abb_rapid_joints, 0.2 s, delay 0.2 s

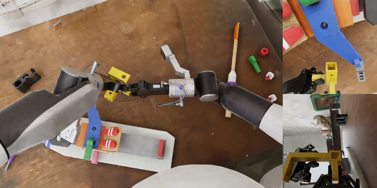R joints 11 42 -38 -81 119 40 24, 419 -70 97, 41 91 -3, -9 1 -100, 12. L joints -107 17 123 -91 59 -33 -11, 446 -44 146, 21 -40 -89, 80 59 -8, 20. Camera 154 5 979, 25 -12 -96, -44 -90 0
T_ROB_R: MoveAbsJ [11.0,42.1,-37.9,-80.8,118.6,40.0,24.0], vmax, fine, tool0;
T_ROB_R: g_MoveTo 11.9;
T_ROB_L: MoveAbsJ [-106.8,16.7,123.3,-90.7,59.1,-32.5,-10.9], vmax, fine, tool0;
T_ROB_L: g_MoveTo 19.7;

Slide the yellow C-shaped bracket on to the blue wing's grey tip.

T_ROB_R: g_MoveTo 0.0;
T_ROB_L: MoveAbsJ [-105.6,15.6,123.5,-89.3,59.5,-32.0,-10.7], vmax, fine, tool0;
T_ROB_L: g_MoveTo 18.3;
